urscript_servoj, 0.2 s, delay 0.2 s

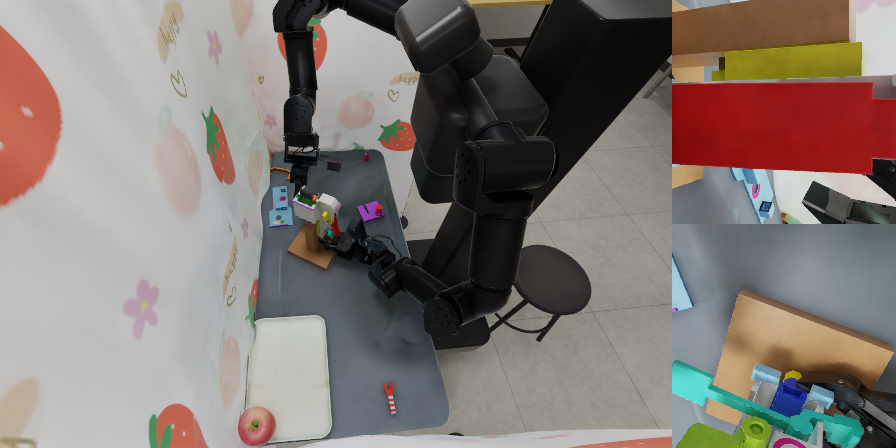R joints -109 -20 157 -112 2 7 6, 380 -94 130, 14 34 -93, 17 92 36, 45. L joints 0 33 -68 -85 21 -22 26, 311 14 49, 81 -53 -26, -55 -84 -1, 25. Camera 323 575 956, -5 -56 -83, -100 10 0
servoj([-1.8967, -0.3501, 2.7379, -1.9494, 0.0350, 0.1160, 0.1075]) # right
rq_move(148) # right
servoj([-0.0034, 0.5812, -1.1878, -1.4862, 0.3679, -0.3821, 0.4572]) # left
rq_move(195) # left

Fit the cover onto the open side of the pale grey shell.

servoj([-1.9181, -0.2643, 2.7577, -1.9497, 0.1448, -0.0543, 0.2326]) # right
rq_move(146) # right
servoj([0.0467, 0.6524, -1.2000, -1.5626, 0.3485, -0.3984, 0.4890]) # left
rq_move(196) # left
